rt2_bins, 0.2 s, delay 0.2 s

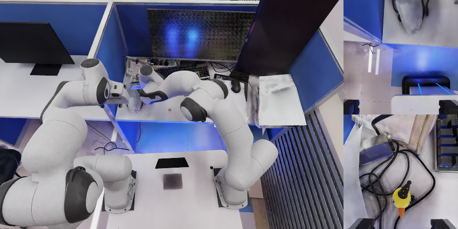R 605 179 98, 31 14 -94, 18 -98 -8, 53. L 319 314 327, -5 0 -100, 0 -100 0, 78. Camera -186 16 1115, 49 -1 -87, -3 -100 -1

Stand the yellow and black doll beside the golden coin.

0 128 128 128 128 128 128 84 128 128 128 128 128 128 1
